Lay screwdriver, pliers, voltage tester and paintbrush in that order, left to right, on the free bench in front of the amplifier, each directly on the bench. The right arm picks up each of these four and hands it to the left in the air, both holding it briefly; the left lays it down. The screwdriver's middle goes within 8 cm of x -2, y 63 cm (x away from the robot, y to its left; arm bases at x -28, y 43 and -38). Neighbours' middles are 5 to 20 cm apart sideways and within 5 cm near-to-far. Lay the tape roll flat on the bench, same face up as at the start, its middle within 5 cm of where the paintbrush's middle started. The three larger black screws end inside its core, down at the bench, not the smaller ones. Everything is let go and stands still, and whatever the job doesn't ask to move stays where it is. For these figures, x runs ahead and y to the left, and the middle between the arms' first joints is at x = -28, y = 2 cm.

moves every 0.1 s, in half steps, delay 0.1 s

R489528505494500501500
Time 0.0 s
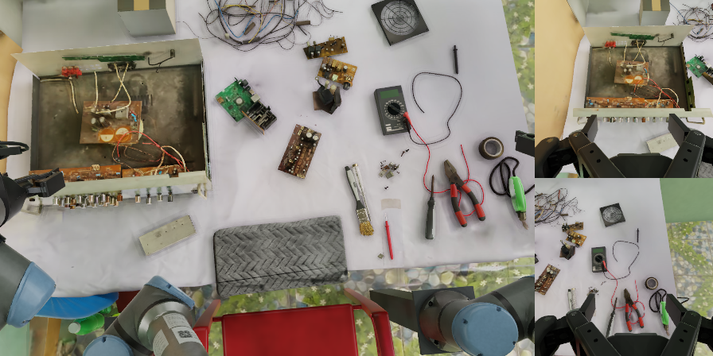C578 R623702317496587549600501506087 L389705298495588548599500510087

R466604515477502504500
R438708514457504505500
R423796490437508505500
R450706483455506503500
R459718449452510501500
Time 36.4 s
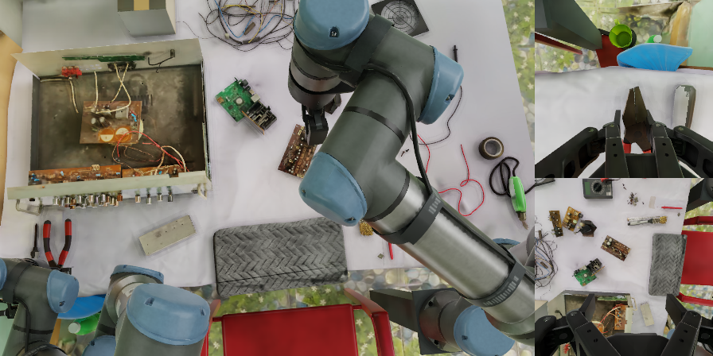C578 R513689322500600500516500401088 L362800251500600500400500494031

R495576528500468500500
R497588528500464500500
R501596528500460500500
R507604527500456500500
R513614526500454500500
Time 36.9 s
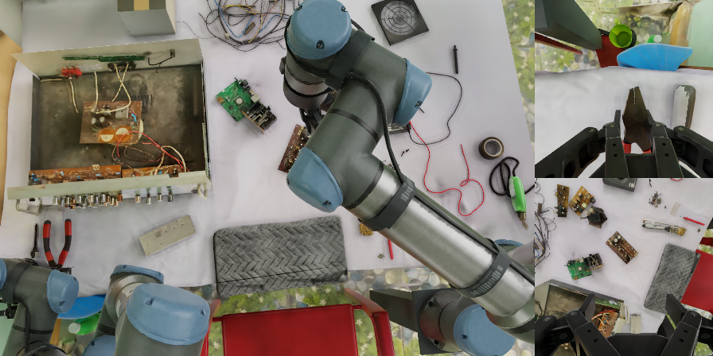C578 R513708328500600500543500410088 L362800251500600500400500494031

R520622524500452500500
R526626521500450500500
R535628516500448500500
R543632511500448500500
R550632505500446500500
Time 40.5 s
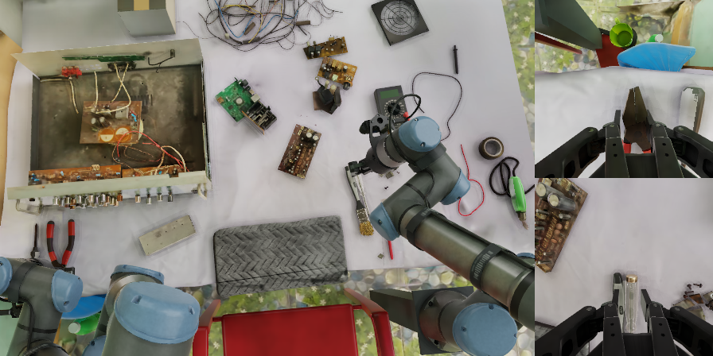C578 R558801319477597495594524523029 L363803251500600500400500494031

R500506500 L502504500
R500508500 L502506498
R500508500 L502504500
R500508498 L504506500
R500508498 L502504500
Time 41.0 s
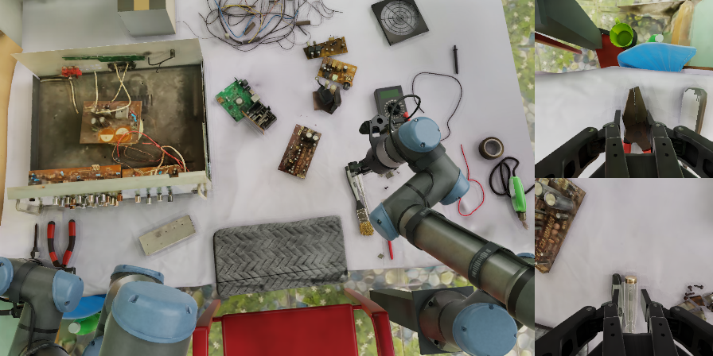C578 R558803319476597495594524523029 L363804251500600500400500494031

R500506498 L502504498
R500508500 L502504500
R500506500 L502504500
R500506500 L502504500
hold
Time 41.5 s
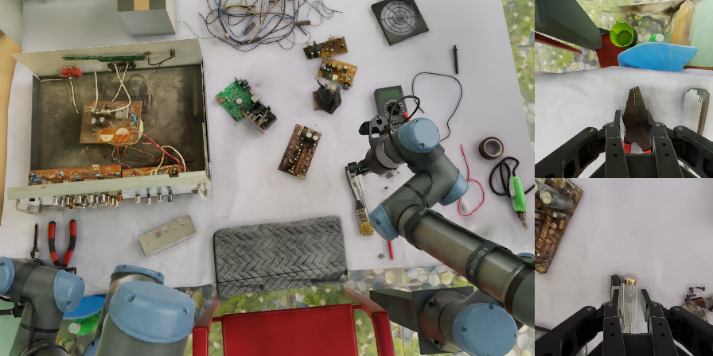C578 R558804319476597495594524523029 L363805251500600500400500494031

hold
hold
hold
R500500498500500500471 L500500500500500500518
R500500500500500500471 L500500500500500500518
R500498500500500500473 L500500500500500500518
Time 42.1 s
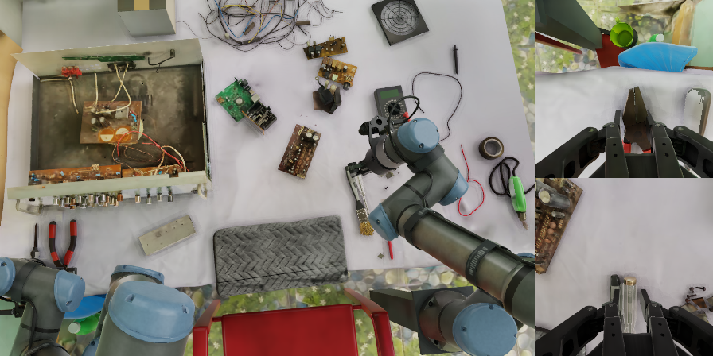C578 R559804319477597495594524523024 L363805251500600500400500494033

R500496502500500500481 L500500500500500500512
R500498500500500500481
R500498500500500500481
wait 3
R500482500 L500482500
R500464500 L500462500
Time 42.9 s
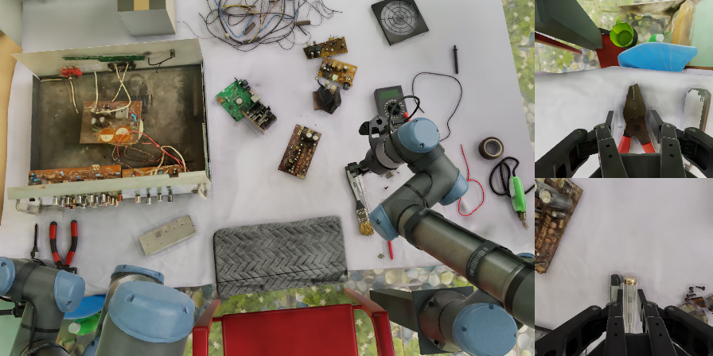C578 R559804319477597494594524523020 L363805251500600500400500494048

R490442501500508500490 L521438512500508500500
R484436502498518498490 L542430523500516500500
R472430503498528496490 L572424540502526500500
R466430502496534496490 L587426548502530500500
R462430502496536496490 L599426555502534500500
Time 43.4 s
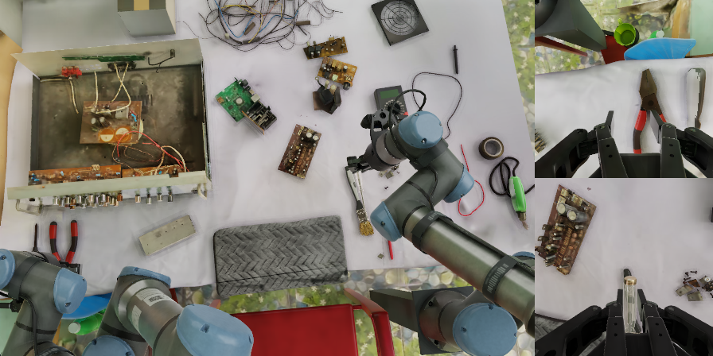C578 R555790319478597496597523510020 L372791256501600500400501505048

R462430502496538496490 L599424553502536500500
R464430502496538496490 L597424553502536498500
R464430500496538496490 L597424553502534498500
R464430502496538496490 L597426553500534498500
R462430502497538494490 L599426553500534500500
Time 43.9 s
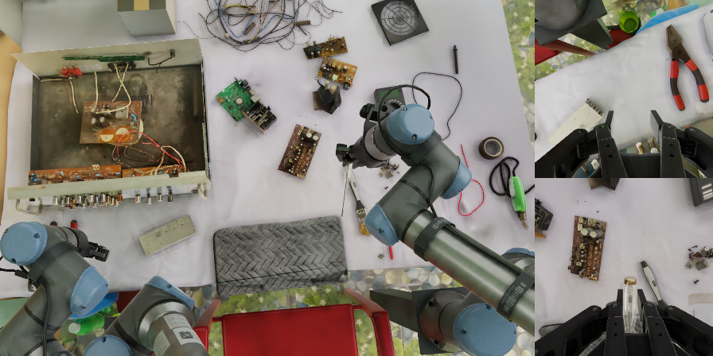C578 R547775319481598499596519480020 L395774268502600501405501532048

R462430502497538494490 L599426553500536500500
R462430500496536496490 L599426553502534500500
R464432500498536496490 L599426551502534498500
R464430502496538496490 L599426553502534498500
R464430502496538496490 L599426553500536498500
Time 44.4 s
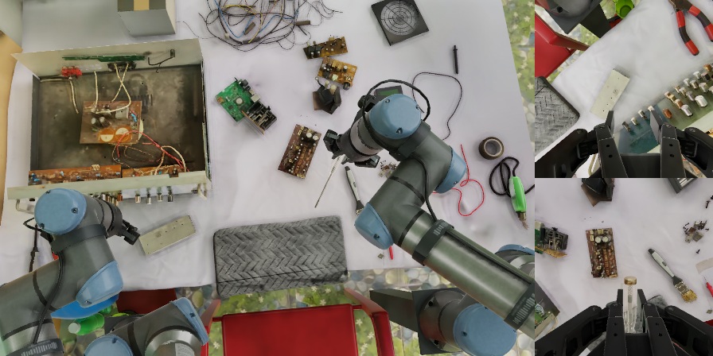C578 R538759319485599502587514452020 L418756280503600502418501557048

R462430502496538496490 L599428553500536498500
R462432500497538494490 L601426551502534498500
R462432502497538494490 L599426551502534498500
R464432502496536496490 L599426551502534500500
R464434502496536496490 L599428553500536500500
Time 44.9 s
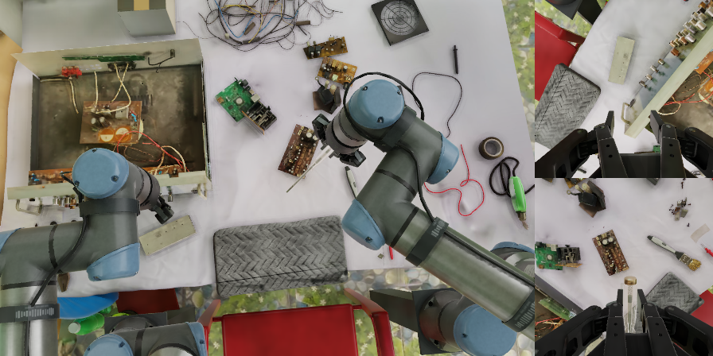C578 R530742320490599503568509428020 L440739292504600502437501578048

R464432500496538496490 L599426553502536500500
R462432500497538494490 L599426553500534498500
R462432500497538494490 L599426551500534498500
R462434502497538494490 L599428551500534498500
R464434502496538496490 L599428551502536498500
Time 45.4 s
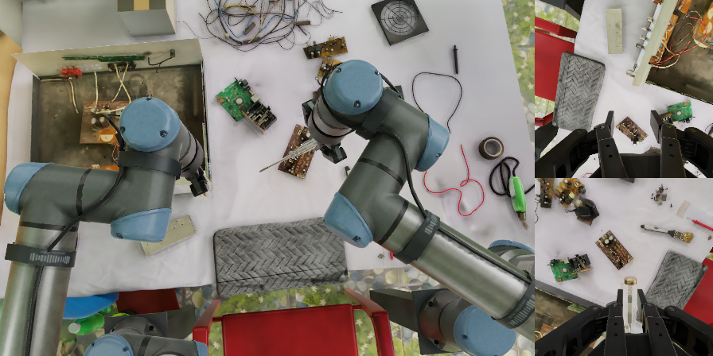C578 R522726320495600502544504410020 L463722305506600501461501592048

R462432502496538496490 L601428551502536498500
R462432500496536496490 L601426551502536500500
R462432500496536496490 L599426551502534500500
R470446501496530496490 L570442538500524500500
R476458501498524496490 L544456523500516500500
